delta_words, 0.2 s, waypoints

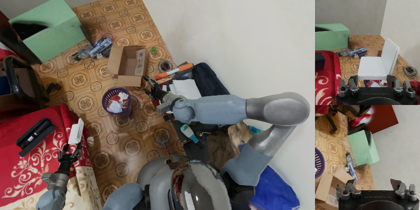R -75 795 419, -65 38 66, -1 -87 48, 77. L -454 915 119, -4 46 89, 99 -10 10, 63. Camera 1230, 0 94 34, 100 0 0

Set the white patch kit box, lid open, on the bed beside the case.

R right 0 tipaway 0 open 1 L left 16 down 4 near 16 tipaway 1 ccw 1 tipleft 1 close 13
